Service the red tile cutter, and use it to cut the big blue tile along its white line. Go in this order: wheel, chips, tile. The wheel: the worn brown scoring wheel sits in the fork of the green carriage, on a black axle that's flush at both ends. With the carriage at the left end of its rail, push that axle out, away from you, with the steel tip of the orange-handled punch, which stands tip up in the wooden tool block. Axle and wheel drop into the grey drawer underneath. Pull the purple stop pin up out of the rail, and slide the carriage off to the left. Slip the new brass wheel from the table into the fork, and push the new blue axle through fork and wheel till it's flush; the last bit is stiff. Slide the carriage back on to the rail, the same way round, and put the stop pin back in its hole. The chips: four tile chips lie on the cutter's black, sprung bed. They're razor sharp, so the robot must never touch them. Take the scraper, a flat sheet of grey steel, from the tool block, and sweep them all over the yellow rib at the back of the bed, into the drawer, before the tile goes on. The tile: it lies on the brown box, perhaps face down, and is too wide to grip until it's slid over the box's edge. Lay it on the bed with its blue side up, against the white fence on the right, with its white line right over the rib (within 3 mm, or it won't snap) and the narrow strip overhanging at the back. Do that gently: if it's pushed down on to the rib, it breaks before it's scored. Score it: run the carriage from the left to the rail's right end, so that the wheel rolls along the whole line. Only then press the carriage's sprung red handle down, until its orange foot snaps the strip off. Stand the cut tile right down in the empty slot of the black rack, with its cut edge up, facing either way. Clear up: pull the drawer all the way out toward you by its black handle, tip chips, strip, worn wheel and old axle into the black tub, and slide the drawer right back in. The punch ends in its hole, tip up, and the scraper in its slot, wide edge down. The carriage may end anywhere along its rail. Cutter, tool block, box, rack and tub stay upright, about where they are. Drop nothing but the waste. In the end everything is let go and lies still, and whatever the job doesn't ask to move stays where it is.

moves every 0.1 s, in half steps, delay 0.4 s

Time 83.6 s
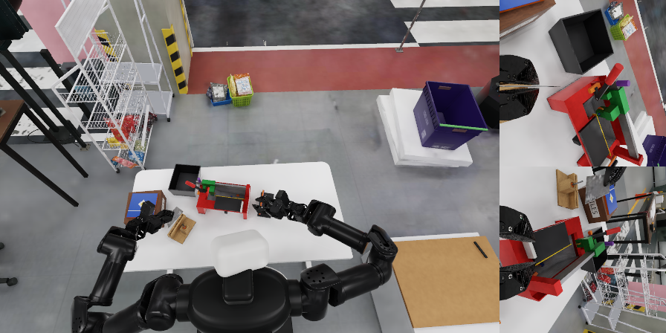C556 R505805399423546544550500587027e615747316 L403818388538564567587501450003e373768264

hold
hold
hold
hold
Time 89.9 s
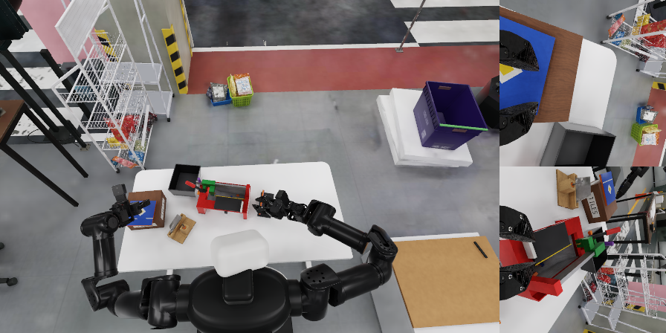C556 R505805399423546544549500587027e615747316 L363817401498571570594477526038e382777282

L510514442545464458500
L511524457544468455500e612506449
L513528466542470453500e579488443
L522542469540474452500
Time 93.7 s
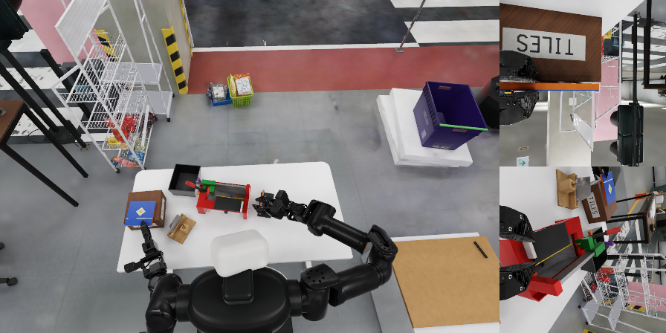C556 R505805399423546544549500587027e615747316 L365827383456501590499400501010e416795247

hold
hold
hold
L501488496
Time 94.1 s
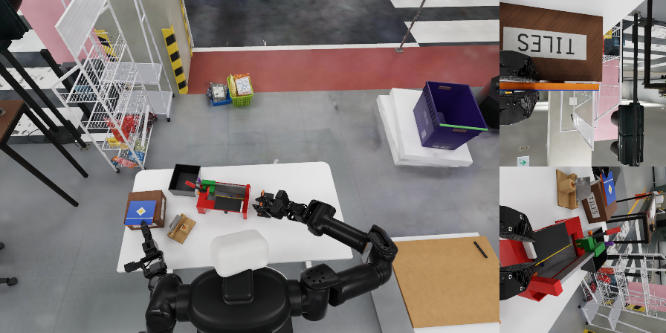C556 R505805399423546544549500587027e615747316 L365826383457501590500400501010e415794247

L503476490
L519452485500518500490
L534432479500536500491e425434439
R495500496491500503500 L547428477499552504490e397410442
R492500491481498509500 L561434479501562504491
R481498486463496518500 L574454484499566504491
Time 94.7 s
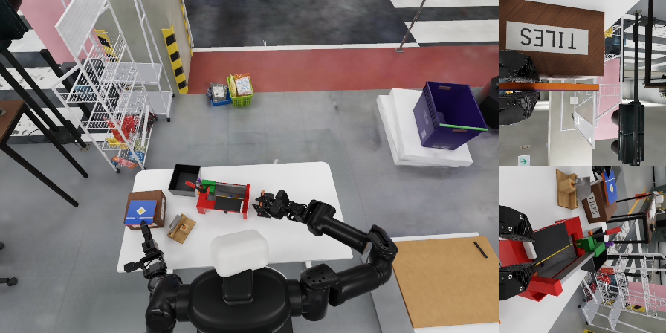C556 R505805399423546544549500587027e615747316 L368822382461501592498400500010e411790243

R475500480447496523500 L582470486499564504491
R471500478442494526500 L595488490499564504491
R472498481441494528500 L605496493499564502491
R472500481441496528500 L611502495497566501491
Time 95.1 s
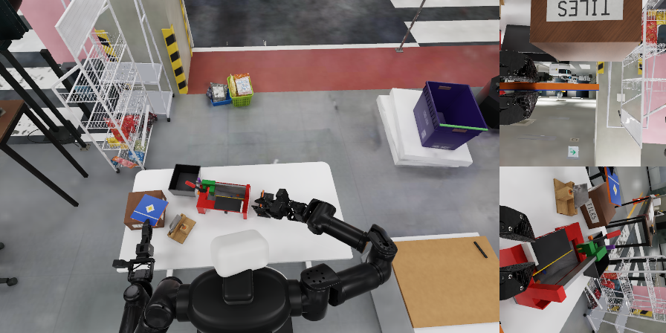C556 R503806396419548535547517586027e614747318 L382809378503500600499400500010e393775237

R472500481441496528500 L614504496497566501490
R471502478438494529500 L614502498499564502490e449486614
R471506478437494526500 L616502497499566502491e465496625
R471508478437496526500e445544535 L616500499500566500491
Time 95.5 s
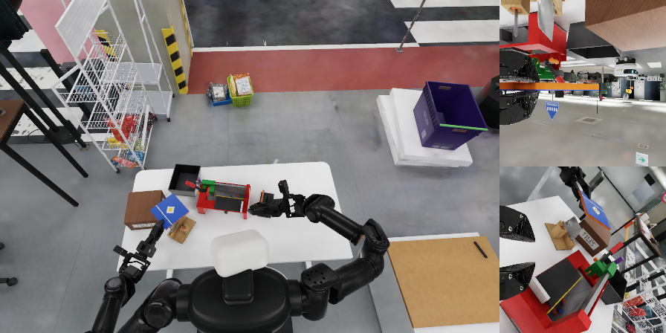C556 R497806390409540511536562570027e608750325 L404807375548500588499400500010e377765248

R471506478439496527500e440548531 L613498502502564501491
R474506481446496525500 L602496503502556501491
R479504487454496519500 L594490509501550498490
R486506491469498511500 L566490510501534496490
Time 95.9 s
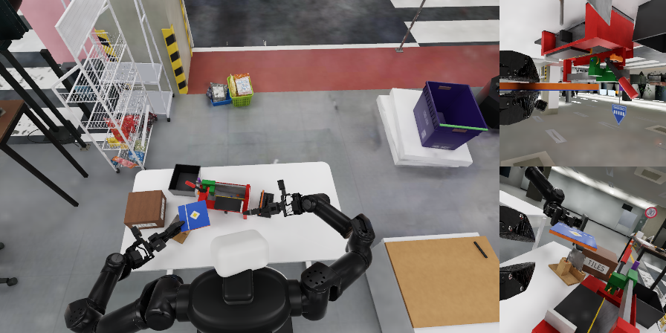C556 R491806384403521491517592536027e599756332 L428807373583501555500400501010e370764271

R491506495481500507500 L543488511503520497491
R495502496492500504500 L519496506501508498491
R497502497 L509496505
hold
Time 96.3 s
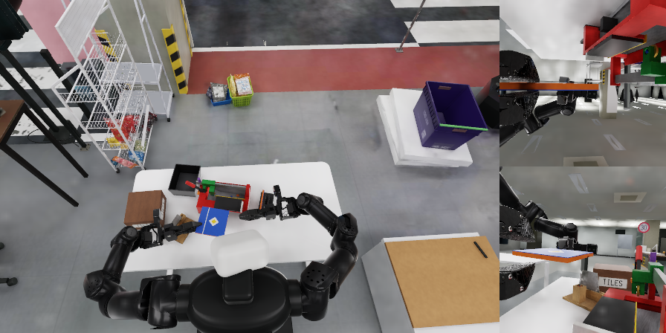C556 R487807380401503485502600504027e590763337 L446807372597501523501400501010e374770292

hold
L502496501
hold
hold
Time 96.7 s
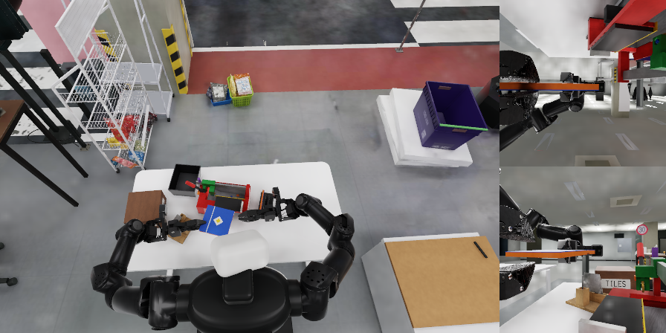C556 R487807380401501485501600501027e588764338 L448807373598501519501400500010e376772297

hold
hold
R492502500
R484502497
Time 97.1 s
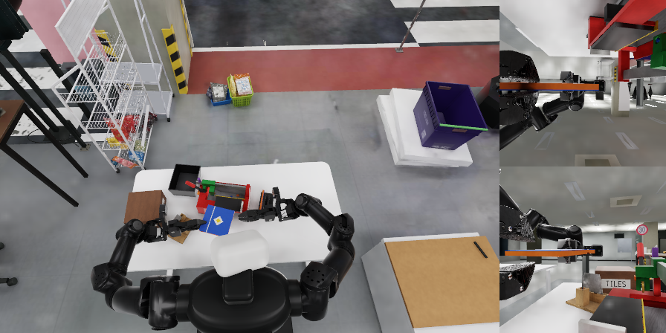C556 R487807380401501485501600501027e588764338 L449807373598500519500400501010e376772297

R468502494499500502500
R456500492
R453498489
R461498492501500503500
R474500496
R484500497
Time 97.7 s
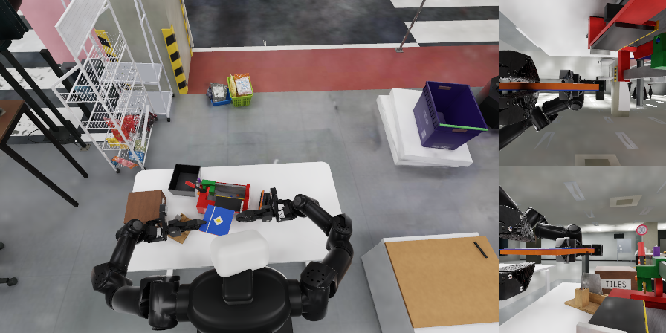C556 R481808379401500485500600501027e586765338 L449807373598500519500400501010e376772297

R494498500499500502472
R497498501499500502472
R499500502500500500481
R501500503500500500491
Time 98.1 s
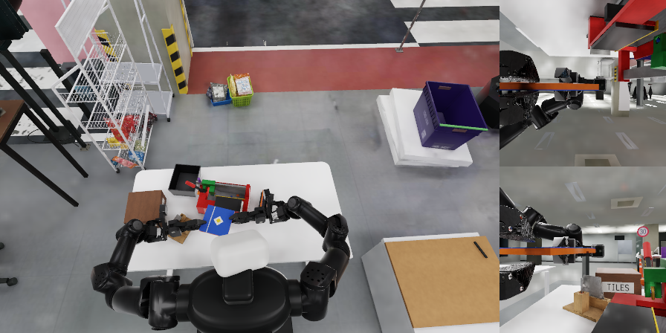C556 R475808378401499484499600501027e583767338 L449807373598500519500400501010e376772297

R501500503500500500491
R501502503501500498491
hold
hold
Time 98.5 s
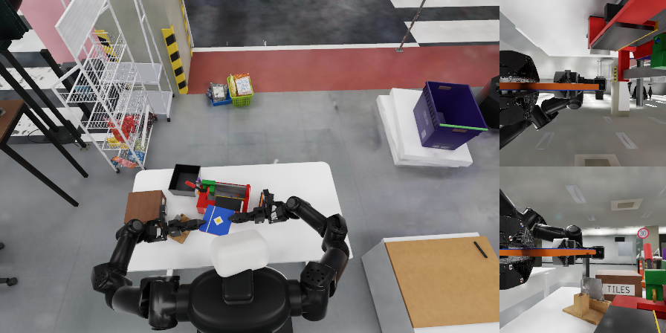C556 R474807377401498484498600501010e583768339 L448807373598500520500400501010e376772297

hold
hold
L500500500500500500523
L498500499500500500523
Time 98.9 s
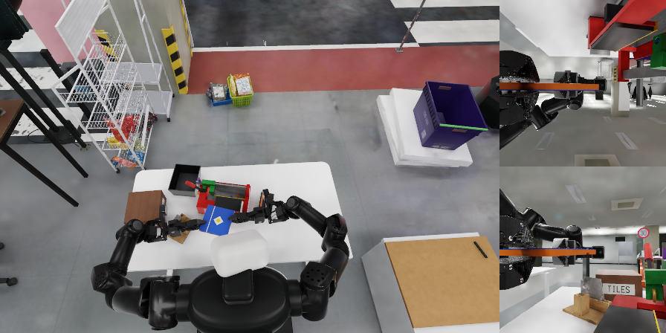C556 R474807377401498484498600501010e583767339 L448807373598500520500400501010e376772297

L498500499500500500519
R500494500 L500504500499500502508
R500494500 L489504496
R498496499 L478502495
R499496497 L451504495e480470498
L431504493499496504500e474462496
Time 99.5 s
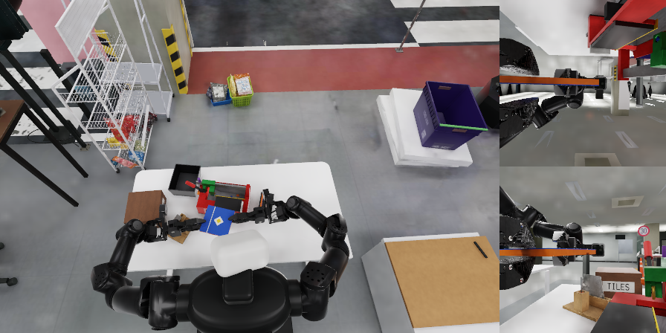C556 R475808378401500484500600501010e583767339 L448807373598500520499400501031e376771297

L438508518496480511500
L455506542494468513500
R501504503500512500491 L472504550494464513500
R505508506500522500491 L480504550495462515500
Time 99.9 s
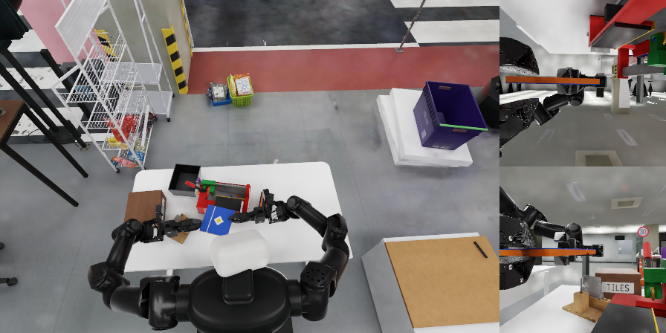C556 R475808378401499484499600501010e583767338 L440806372598499520499400500032e374768296

R514520502497540501491 L486504538494470513500
R513526504497556501491 L491504529495476509500
R516532495496560501491 L493504521498484508500
R514528490495560503491 L498504508498492506500
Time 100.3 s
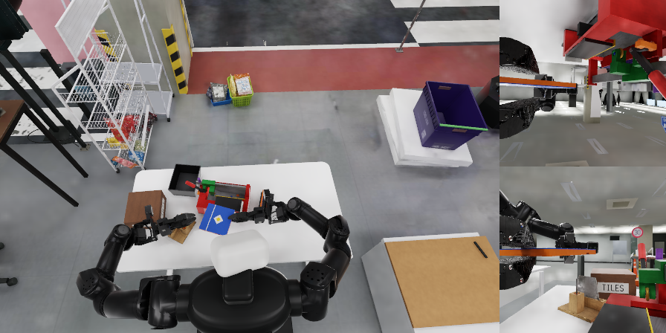C556 R475809379400500493499600502010e588769333 L434806383589509545507400505032e369764289

R513526493497560503491 L496504505
R511528491497560501491 L497504501
R507528492497560503491e459574403 L498504499
R502526494496560505491e427584406 L498504499
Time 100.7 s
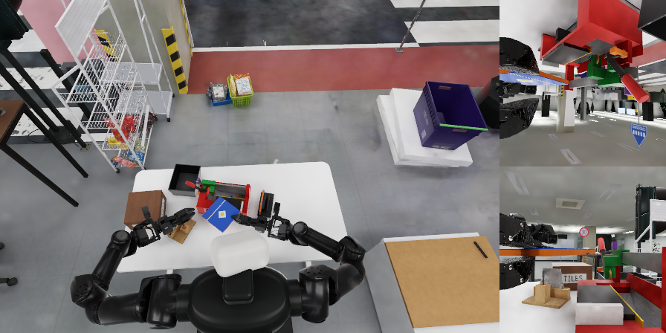C556 R479814384407499537500600502010e598776314 L433806388582514555511401508032e367761283

R497528510497560503491 L497504501
R488526519497556501491 L497504501
R468522534499546502491
R454522546499538502491
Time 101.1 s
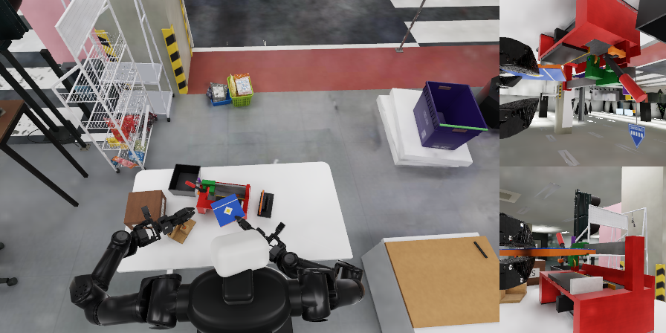C556 R483820386434499575501600502010e591788298 L433806388582514555511401508032e367761283

R458520546500528500491
R465518537500520500491
R485516522503512499491
R493514510
